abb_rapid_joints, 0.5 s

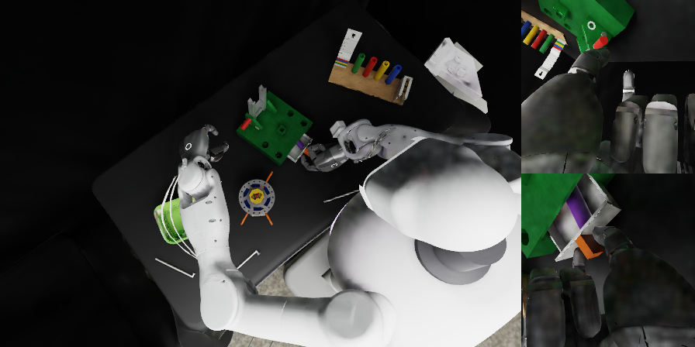R joints 24 -33 39 89 128 -34 22, 387 -44 28, 76 22 -62, 28 -96 0, 25, tips -43 -79 195, -40 -112 195, -22 -78 94, -2 -80 88, 17 -86 79. L joints 56 -43 29 69 -97 8 2, 562 177 148, 5 -50 -86, 99 10 0, 30, tips -52 77 191, -51 117 191, -27 82 91, -7 83 86, 12 89 76. Camera 222 258 1208, 16 -11 -98, -59 -81 -1
T_ROB_R: MoveAbsJ [23.6,-32.7,38.8,89.5,127.6,-34.1,22.0], vmax, fine, tool0;
T_ROB_R: g_MoveTo 25.4;
T_ROB_R: Set_thumb [-42.9,-78.9,195.2];
T_ROB_R: Set_index [-40.0,-112.0,195.2];
T_ROB_R: Set_middle [-22.4,-78.3,94.1];
T_ROB_R: Set_ring [-2.3,-79.9,88.4];
T_ROB_R: Set_little [16.7,-85.6,78.7];
T_ROB_L: MoveAbsJ [56.0,-43.3,28.8,69.0,-96.9,8.3,1.9], vmax, fine, tool0;
T_ROB_L: g_MoveTo 29.9;
T_ROB_L: Set_thumb [-51.8,77.1,190.6];
T_ROB_L: Set_index [-51.4,117.2,191.5];
T_ROB_L: Set_middle [-27.3,81.9,91.0];
T_ROB_L: Set_ring [-7.3,83.3,86.2];
T_ROB_L: Set_little [12.1,88.7,76.0];

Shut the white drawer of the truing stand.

T_ROB_R: MoveAbsJ [27.3,-29.3,38.8,84.3,128.5,-35.9,22.8], vmax, fine, tool0;
T_ROB_R: g_MoveTo 28.2;
T_ROB_R: Set_thumb [-42.7,-79.2,195.1];
T_ROB_R: Set_index [-40.0,-111.7,195.1];
T_ROB_L: g_MoveTo 29.7;
T_ROB_L: Set_thumb [-52.0,76.9,190.7];
T_ROB_L: Set_index [-51.6,117.8,191.6];
